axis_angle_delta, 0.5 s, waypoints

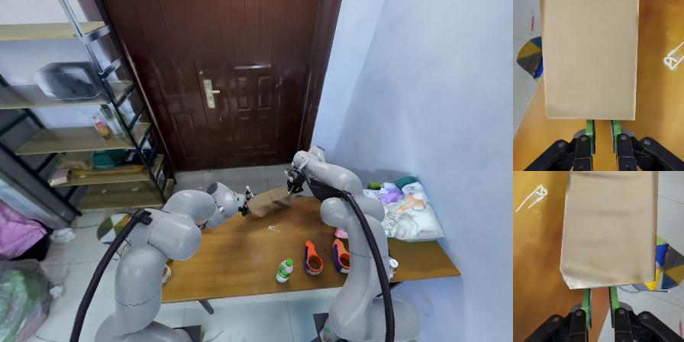R 708 -253 91, -18 46 -87, 92 39 1, 23. L 606 21 77, 19 -45 -87, -92 -38 0, 21. Camera -97 5 1118, 70 -5 -71, -8 -100 -1

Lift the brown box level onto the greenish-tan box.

right position: -0.5 0.8 1.1; rotation: 0.13 0.70 0.70 1.3; gripper: 2.3
left position: -0.3 -0.6 2.4; rotation: -0.91 -0.41 -0.10 0.8; gripper: 2.1
